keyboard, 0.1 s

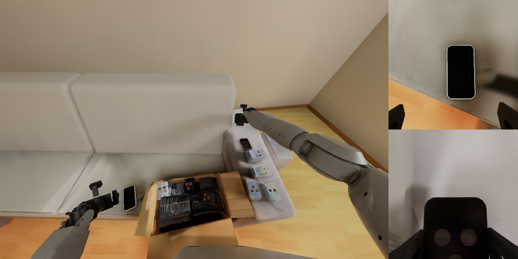R 359 686 700, 3 81 58, 100 1 -6, 59. L -457 737 155, -18 87 47, 93 0 36, 89. Base. Camera 971, 0 75 66, 100 0 0

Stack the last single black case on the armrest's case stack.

R> d4 f2 s20 q1 x32
